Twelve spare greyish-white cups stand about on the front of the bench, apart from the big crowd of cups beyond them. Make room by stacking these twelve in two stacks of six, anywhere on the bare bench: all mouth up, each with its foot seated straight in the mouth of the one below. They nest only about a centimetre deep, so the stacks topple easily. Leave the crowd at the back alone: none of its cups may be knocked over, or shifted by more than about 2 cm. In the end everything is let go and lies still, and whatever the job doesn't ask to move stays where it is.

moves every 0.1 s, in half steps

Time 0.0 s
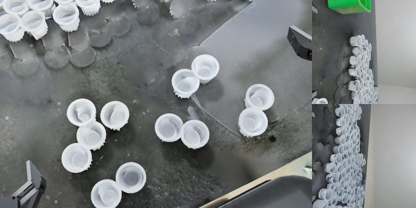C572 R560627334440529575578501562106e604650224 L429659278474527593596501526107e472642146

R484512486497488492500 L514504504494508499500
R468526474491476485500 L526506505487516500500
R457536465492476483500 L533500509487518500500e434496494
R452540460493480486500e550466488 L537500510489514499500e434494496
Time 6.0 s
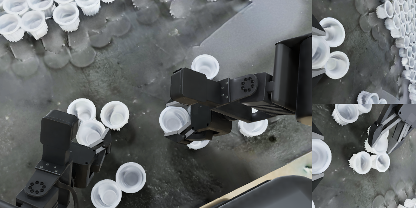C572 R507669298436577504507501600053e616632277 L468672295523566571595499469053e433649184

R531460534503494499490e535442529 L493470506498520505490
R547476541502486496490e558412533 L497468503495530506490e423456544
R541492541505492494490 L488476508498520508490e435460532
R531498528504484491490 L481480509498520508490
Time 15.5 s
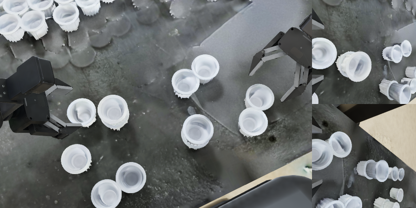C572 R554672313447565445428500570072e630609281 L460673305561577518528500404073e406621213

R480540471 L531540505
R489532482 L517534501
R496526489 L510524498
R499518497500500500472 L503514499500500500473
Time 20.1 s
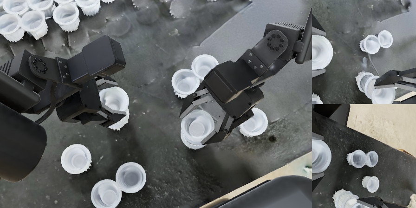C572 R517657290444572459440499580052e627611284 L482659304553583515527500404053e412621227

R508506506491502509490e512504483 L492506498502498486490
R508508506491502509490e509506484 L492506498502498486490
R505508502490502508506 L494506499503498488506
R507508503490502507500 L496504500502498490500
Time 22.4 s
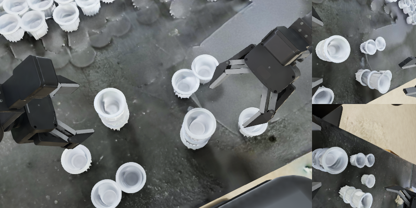C572 R531651298437564455440498580079e636594279 L468653297565572525535502406080e404622206

R566546515 L464540444503486488500
R544532509 L476528461502492492500
R542534508 L479532460500492491493
R546540510 L481534460506488487493
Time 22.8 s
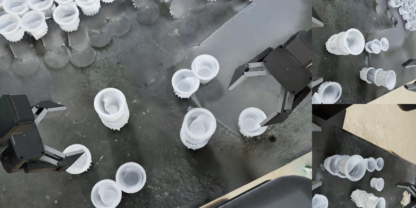C572 R541658299437564455440498580077e637588278 L463659289568565533542503409077e403621190

R548544511 L476542456503486488495
R528526506 L486528467499492493500
R523522506499500497493 L487522474499492493500
R526522505501500498493 L488518479504490491500
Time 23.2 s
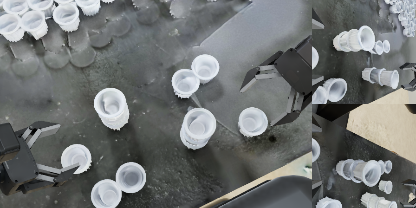C572 R547664301438564455440499580074e637588278 L460664284569560540549502413074e403618179

R524522505498502499495 L487524476502492492500e507494461
R522518506 L490520478499494493500e507498470
R518514504 L494514484501494494500
R513512501 L494510489502492495500
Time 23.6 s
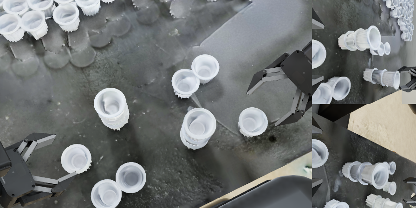C572 R551666301438564455441500581071e637588278 L458667280570556545553501415074e403617174

R512512503 L493510490501492494500
R512510503 L494510489502492492500
R511510501 L495508491503492493500
R511510501 L496510489502492492500
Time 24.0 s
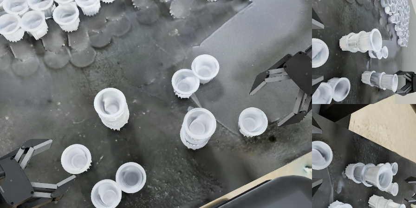C572 R552668301438564455441500581071e637588277 L457668279570552549557501418074e404616170

R508508502 L497506492501494494500
R505506502 L498504495
R502504501
hold
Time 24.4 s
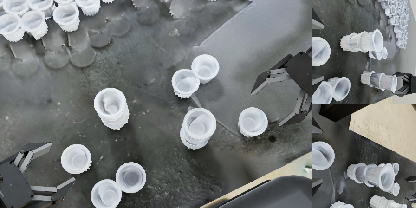C572 R553669302438564455441500581071e637590277 L457669278570550551559499420074e404616169

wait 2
R487516490 L515514511
R471530476 L529530524
R466532473 L533536524
R473534481 L526534521
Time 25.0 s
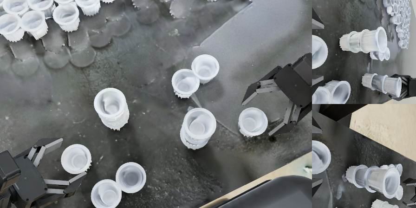C572 R549675298439564454441500580071e637595276 L461675282570550551559500420074e407623172

R484528491 L515528511
R492520498 L508520506
R497512503502500501474 L503512503499502502471
R497506501502500501474 L502508501500502500471
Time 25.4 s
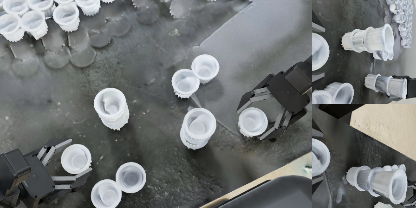C572 R547679297438564454441500580057e636600276 L462678283570550551559499419059e409626173

R499502502500500500483 L499502502502500501480
R499500502500500500494 L500502500500500500493
R499480502500500500494 L503484499500500500493
R499462502500500500494 L503468499500500500493
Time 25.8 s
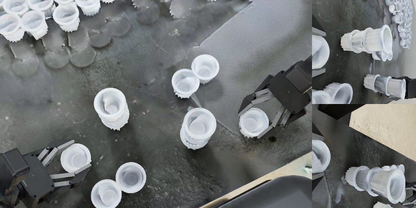C572 R547677297438564454441500580051e637598276 L462677283570550551559499419053e408625173

R490434508504500495504 L502440505498500505490
R482418511508500493500 L501424512494500508490
R470404517510498492500 L502406525497502512490
R465406519511498490500 L501406531497502512490
